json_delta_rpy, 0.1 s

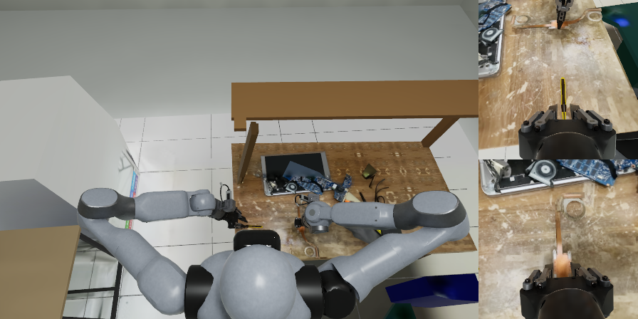R 302 -240 26, 18 0 -98, -5 -100 -1, 33. L 312 4 28, -3 -56 -83, -100 6 0, 24. Camera -80 31 1254, 51 0 -86, -1 -100 -1

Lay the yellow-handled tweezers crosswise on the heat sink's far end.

{"right": {"position": {"x": 0.2, "y": -0.1, "z": -2.7}, "rotation": {"roll": 0.0, "pitch": 0.1, "yaw": 0.0}, "grip": 0.00}, "left": {"position": {"x": -0.5, "y": -0.1, "z": -3.5}}}
